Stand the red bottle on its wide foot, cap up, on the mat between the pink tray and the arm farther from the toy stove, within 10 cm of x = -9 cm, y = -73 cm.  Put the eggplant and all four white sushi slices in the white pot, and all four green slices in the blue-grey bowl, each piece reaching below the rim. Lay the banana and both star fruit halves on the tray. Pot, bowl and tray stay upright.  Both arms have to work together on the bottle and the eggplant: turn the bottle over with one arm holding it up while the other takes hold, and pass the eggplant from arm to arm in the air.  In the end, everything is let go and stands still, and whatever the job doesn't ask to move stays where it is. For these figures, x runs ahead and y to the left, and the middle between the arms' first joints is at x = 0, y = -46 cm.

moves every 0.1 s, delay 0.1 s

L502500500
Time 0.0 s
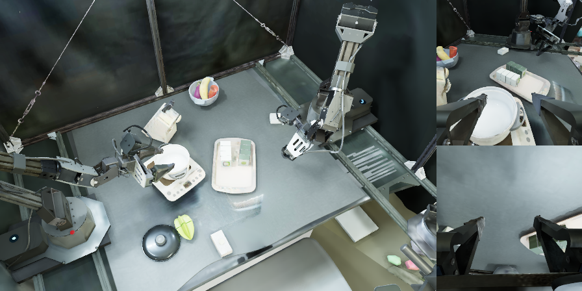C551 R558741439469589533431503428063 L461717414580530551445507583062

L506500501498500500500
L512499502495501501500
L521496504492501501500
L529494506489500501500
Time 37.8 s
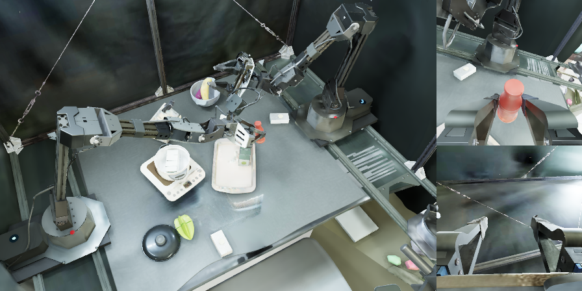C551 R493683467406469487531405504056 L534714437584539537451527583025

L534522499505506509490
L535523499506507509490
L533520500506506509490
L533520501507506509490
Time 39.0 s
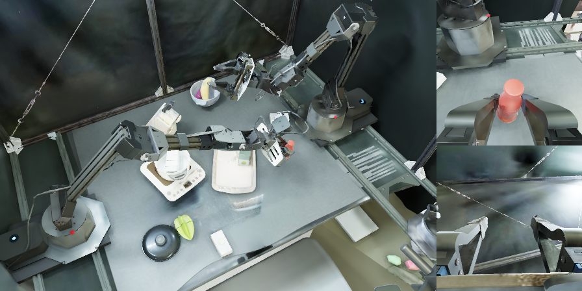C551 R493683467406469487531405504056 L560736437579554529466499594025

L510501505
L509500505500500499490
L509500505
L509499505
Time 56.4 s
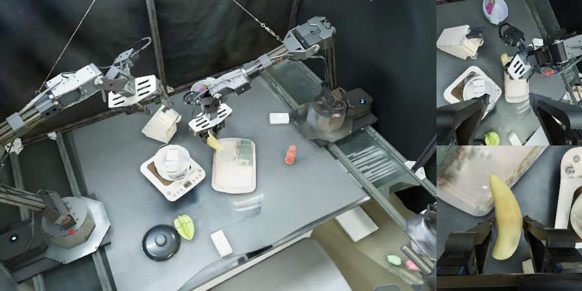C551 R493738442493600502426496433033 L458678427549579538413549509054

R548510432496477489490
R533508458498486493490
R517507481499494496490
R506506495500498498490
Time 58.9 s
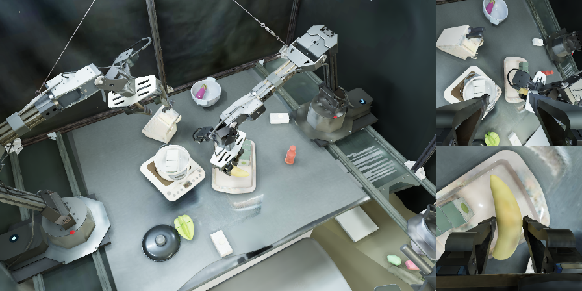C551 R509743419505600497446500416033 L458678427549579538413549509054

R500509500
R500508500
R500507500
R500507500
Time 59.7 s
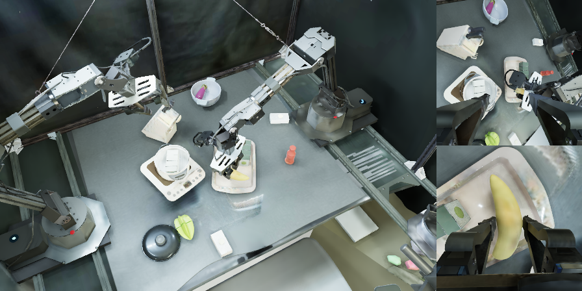C551 R509748419505600497446500416033 L458678427549579538413549509054

R500504500
R500504500
R500504500
R500505500
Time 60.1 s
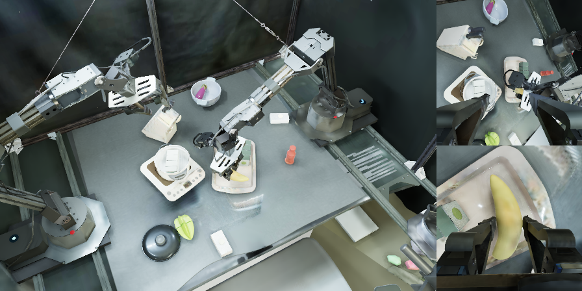C551 R509749419505600497446500416033 L458678427549579538413549509054

R500504500
R501504500
R500504500
R500504500
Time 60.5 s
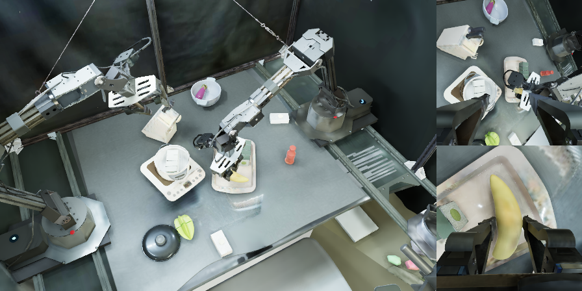C551 R509750418505600497446500416033 L458678427549579538413549509054

R500504500
R500504500
R500503500
hold
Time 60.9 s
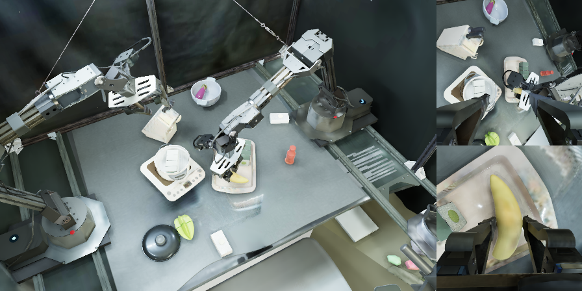C551 R509752418505600497446500416033 L458678427549579538413549509054

hold
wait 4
R501500500500500500514
R500500500500500500507
R500500500500500500505
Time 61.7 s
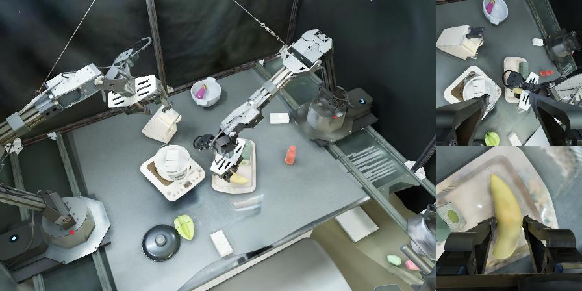C551 R509752419505600497446500416037 L458678427549579538413549509054

hold
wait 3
R500494500
R500488500
R499482500
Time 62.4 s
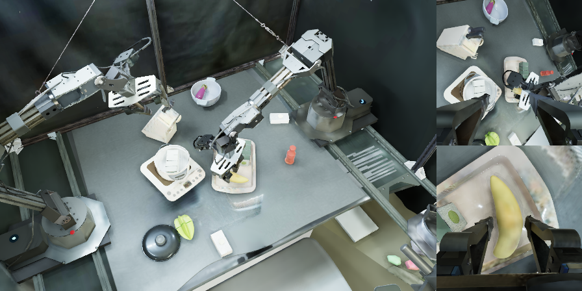C551 R510752419506600497446501416040 L458678427549579538413549509054

R497477498
R495478496
R494477496498500503500
R494476497498500502500
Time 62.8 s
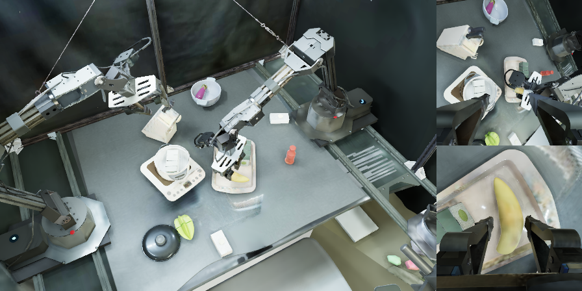C551 R511749419507600498446503416040 L458678427549579538413549509054

R494473497498501502500
R494472497498501503500
R494477497498500503500
R494482497498500503500
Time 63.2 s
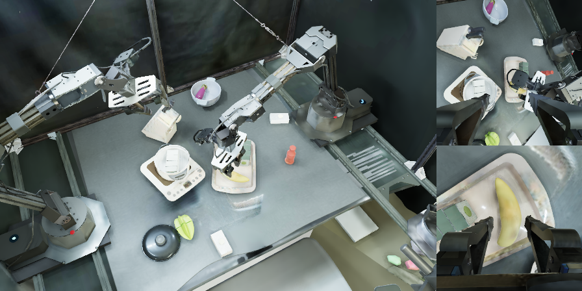C551 R511743419508600498446503416040 L458678427549579538413549509054

R495487498499501503500
R495489498499501503500
R495490497498500503500
R495490497498500503500
R495489497
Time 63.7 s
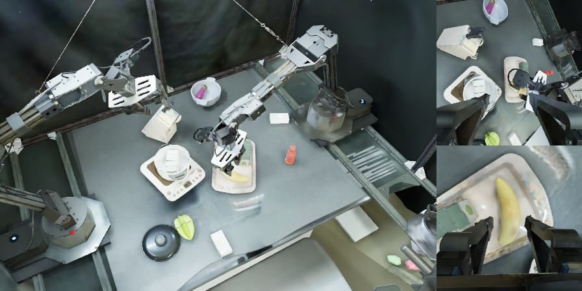C551 R511742419507600498446502416040 L458678427549579538413549509054

R495491498
R497495499
R498498500
hold
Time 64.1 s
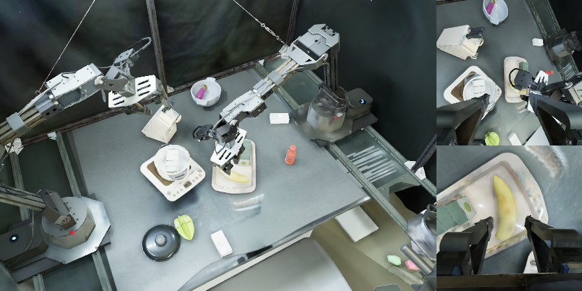C551 R510740418505600497446500416040 L458678427549579538413549509054

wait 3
R496499504500503500500
R486498515500509501500
R474496533501518501500
R461493552501527502500
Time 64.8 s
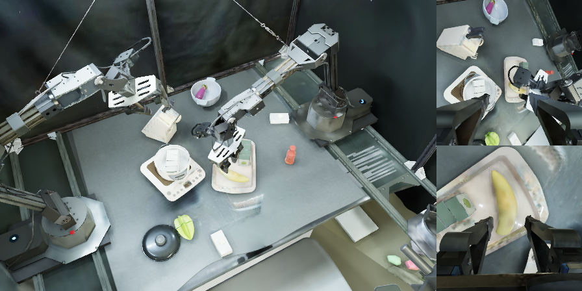C551 R507739421504600496441499419040 L458678427549579538413549509054

R453490571501534503500
R451488587501540503500
R454486601501544503500
R461485612502546504500
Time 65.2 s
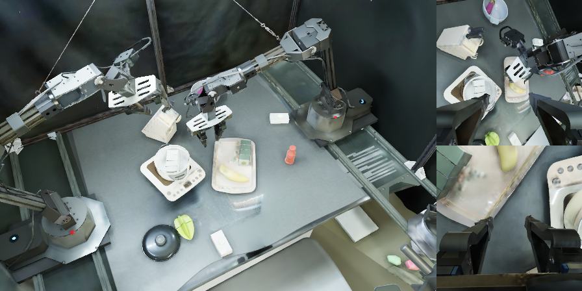C551 R490735447498600496412497452040 L458678427549579538413549509054

R471485617502546504500
R483486617502545504500
R494486612501543504500
R503487602501539503500
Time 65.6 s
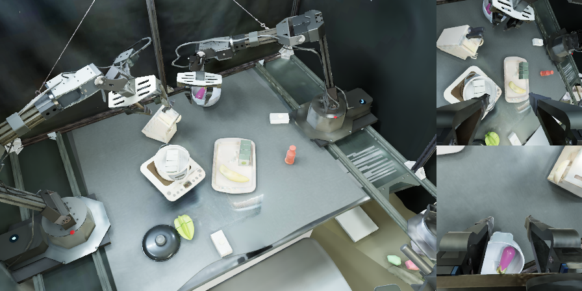C551 R480729488491600501401491508040 L458678427549579538413549509054

R508488587501533502500
R510491566501525502500
R508495541501515501500
R504500517501506500500
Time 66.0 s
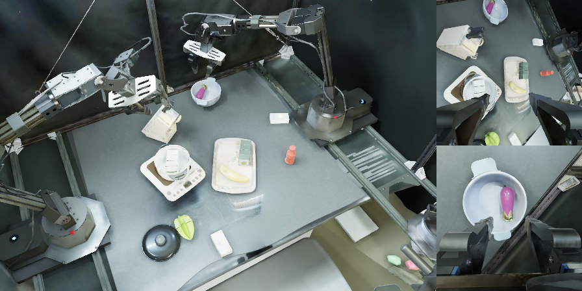C551 R482725518489599506412487545040 L458678427549579538413549509054

R501501503
hold
R500502499
R500502499
R500502498
R500502498
R500502498
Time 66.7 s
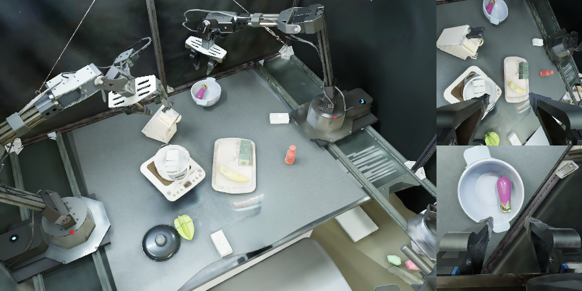C551 R483724521489599507413487548040 L458678427549579538413549509054

R500502499
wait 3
R501506499
R500512500
R502517500
R502520499
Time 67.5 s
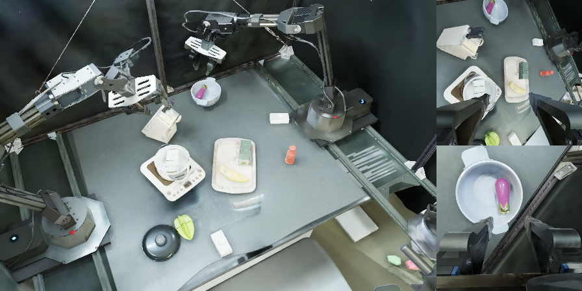C551 R482725521487599507413485547040 L458678427549579538413549509054

R503521499
R503522499
R503522499
R503523499
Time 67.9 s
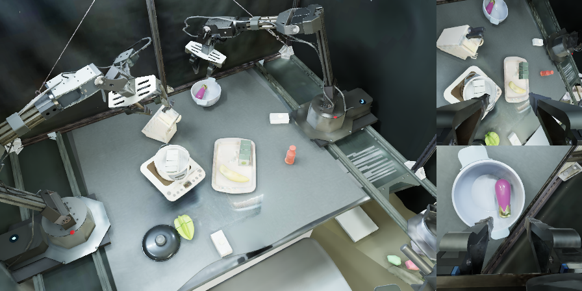C551 R482730521487599507413485547040 L458678427549579538413549509054

R503522499
R503522499
R504522499
R504522499
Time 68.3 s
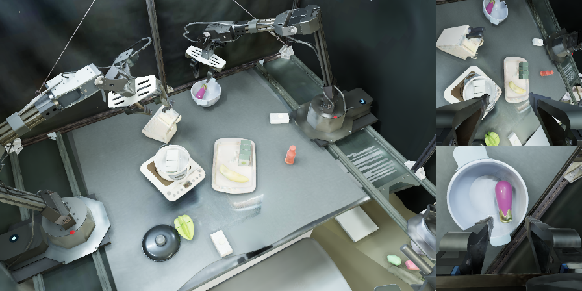C551 R482735521487599507413485547040 L458678427549579538413549509054

R504517499
R504516499
R504516499
R504517498
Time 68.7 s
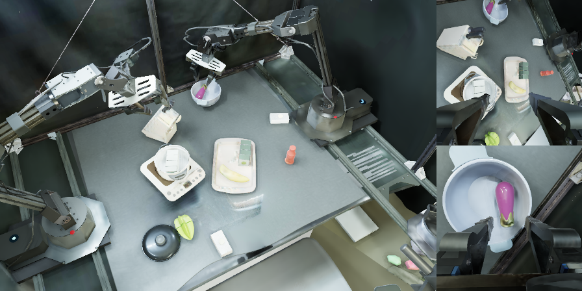C551 R482739521487599507413485547040 L458678427549579538413549509054

R505516498
R506515498
R506515498
R506514498
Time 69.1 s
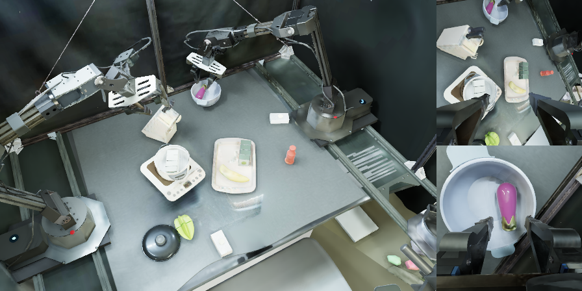C551 R482742521487599507413485547040 L458678427549579538413549509054

R505513498
R505513498
R505513498
R505512498
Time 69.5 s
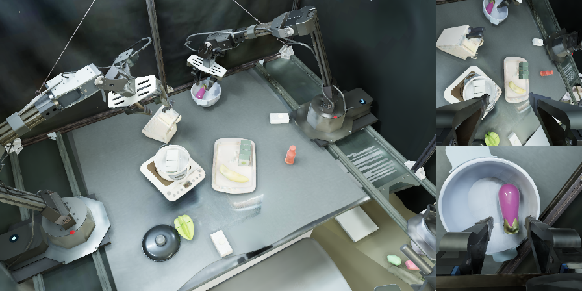C551 R483744521487599507413485547040 L458678427549579538413549509054

R505511498
R505511498
R505511498
R505510498
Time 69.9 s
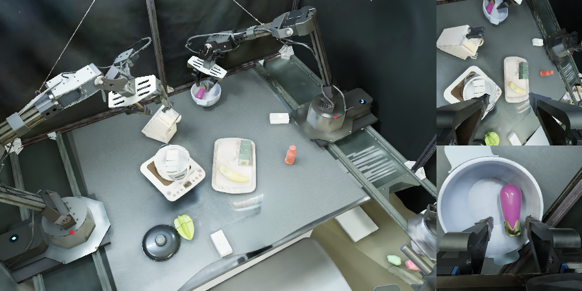C551 R483746521487599507413485547040 L458678427549579538413549509054

R505510498
R505511499
R505511499
R505511499
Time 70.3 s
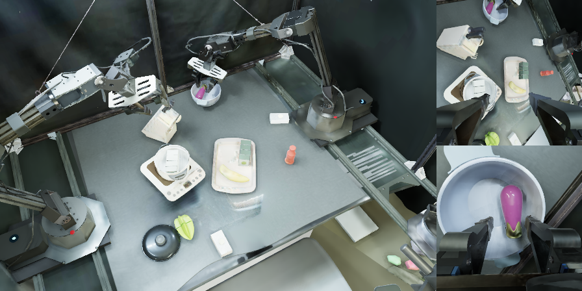C551 R483747521487599507413485547040 L458678427549579538413549509054

R505511499
R506511499
R506510499
R505510499
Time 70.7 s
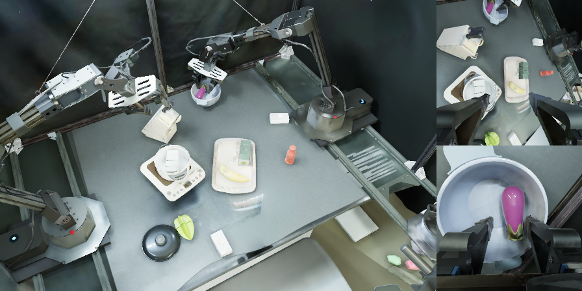C551 R483748520487599507413485547040 L458678427549579538413549509054

R505510499
R505508498
R505507499
R505507499
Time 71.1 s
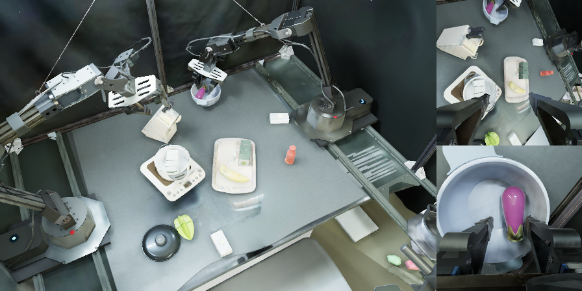C551 R483749520487599507413485547040 L458678427549579538413549509054

R505507499
R503505499
R502503499
R501501500
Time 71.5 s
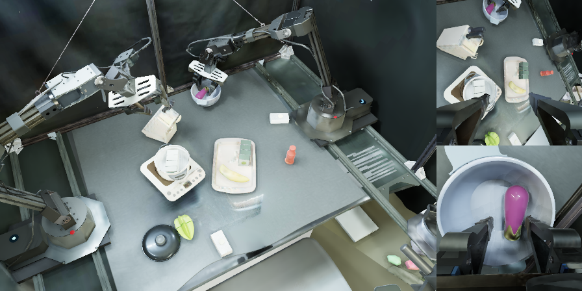C551 R484750520488599507413486547040 L458678427549579538413549509054

hold
hold
hold
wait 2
R500500500500500500460
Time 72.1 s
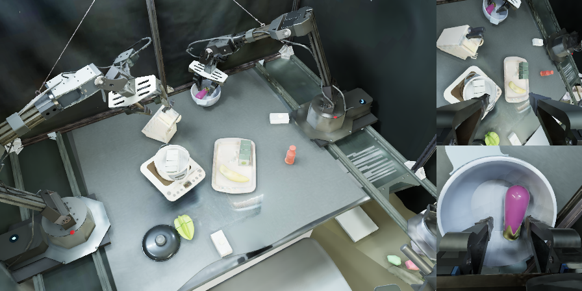C551 R484751520488599507413487547040 L458678427549579538413549509054

R500500500500500500460
R500500500500500500474
R500500500500500500475
R500500500500500500475
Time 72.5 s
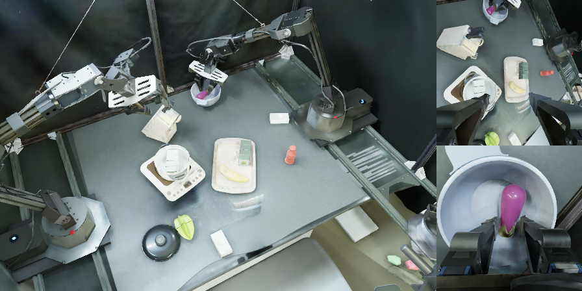C551 R484751520489599507413487547026 L458678427549579538413549509054

hold
R500494499
R500488500
R500482500
R498477500
R495472500
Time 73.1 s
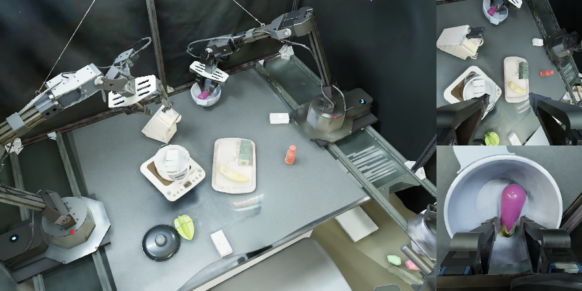C551 R486750519492599506413490548026 L458678427549579538413549509054

R493473501501500503490
R492473501501500503490
R493472500501500503490
R493470499501500504490
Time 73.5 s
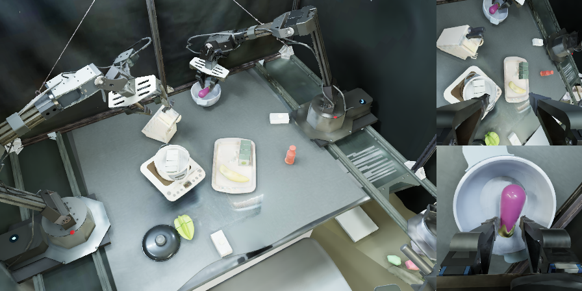C551 R486745519492600505413491548026 L458678427549579538413549509054

R493470499501500504490
R493470500501500504490
R493473500501500504490
R493478500501500504490
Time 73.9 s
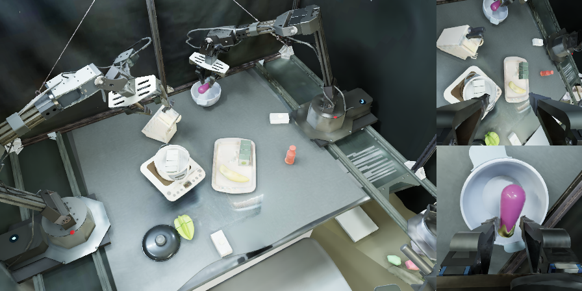C551 R486739519492600505413490548026 L458678427549579538413549509054

R493484500501500503490
R494486500501499503490
R494487500501499503490
R494488500501499503490
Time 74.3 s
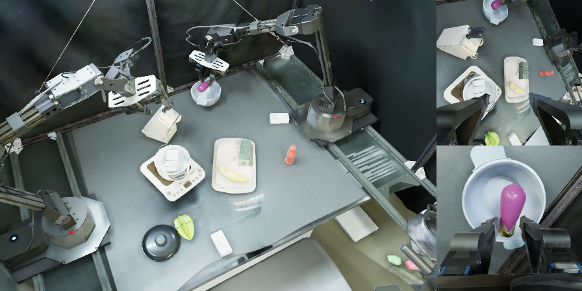C551 R486738519492600505413491548026 L458678427549579538413549509054

R494488501501500503490
R495490501501500503490
R497494500
R498497500
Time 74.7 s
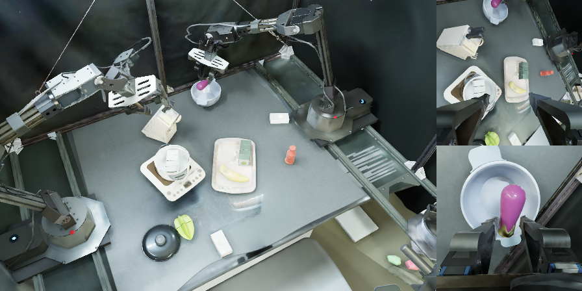C551 R485735519490599506413488548026 L458678427549579538413549509054

hold
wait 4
R499498497500501501490
R494491485501502506490
R488482467501503512490
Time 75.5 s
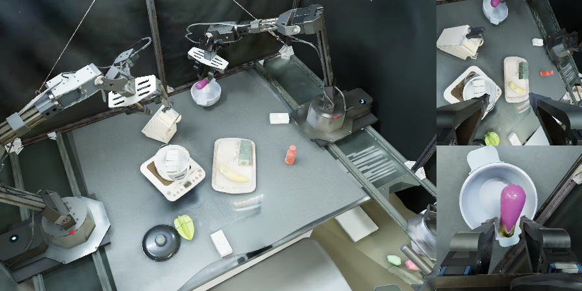C551 R484733518487599507414486548026 L458678427549579538413549509054

R487475448500505518490
R489469434497505522490
R494463424494506526490
R501460420490506528490
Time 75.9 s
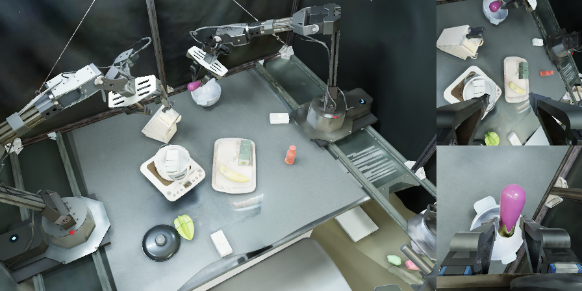C551 R478721500463593507424466555026 L458678427549579538413549509054

R509460419486505528490
R517463423483503526490
R523468432481502522490
R525474444482501518490
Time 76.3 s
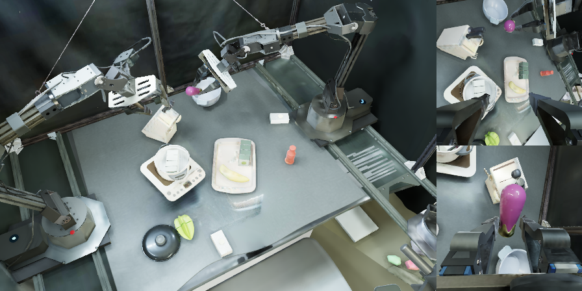C551 R481703471432573495443453568026 L458678427549579538413549509054

R522484459485500513490
R516496474491499507490
R508506488496500501490
R504512497
